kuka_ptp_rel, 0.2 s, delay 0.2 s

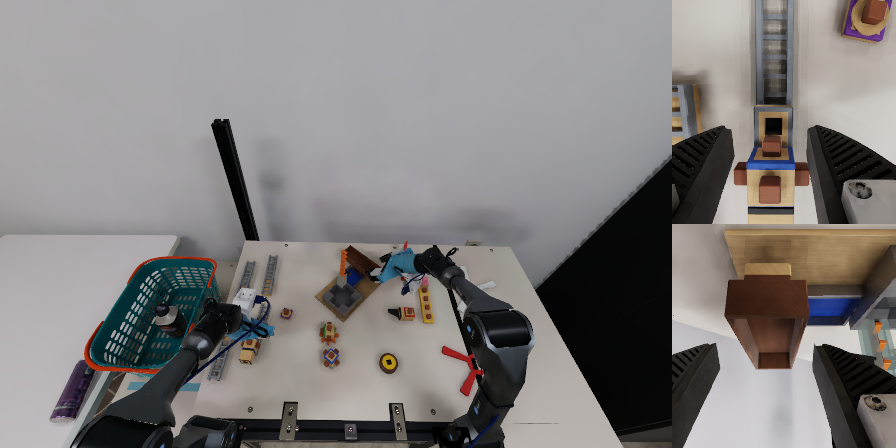R joints 5 108 -75 49 36 106, 469 -123 89, 47 49 -73, -72 69 0, 67. L joints -8 72 -39 1 46 -3, 242 257 55, 26 -2 -96, -8 -100 0, 49. Camera -87 36 853, 70 -2 -71, 1 -100 3

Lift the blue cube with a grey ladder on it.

R: PTP_REL {A1 0.13, A2 -0.12, A3 0.18, A4 0.02, A5 -0.13, A6 0.06}
R: GRIP(68.5)
L: PTP_REL {A1 -0.07, A2 1.43, A3 0.91, A4 -0.03, A5 -2.30, A6 -0.09}
L: GRIP(47.9)
